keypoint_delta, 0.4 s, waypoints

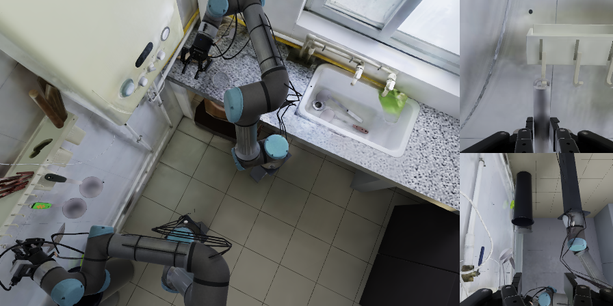R -170 1183 588, -40 35 -85, 90 -1 -43, 54. L -719 1065 -102, -82 40 40, 44 0 90, 23. Camera 1764, 0 98 20, 100 0 0

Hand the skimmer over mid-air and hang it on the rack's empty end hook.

R500500500496500502504500498 L500500500510501521490501479
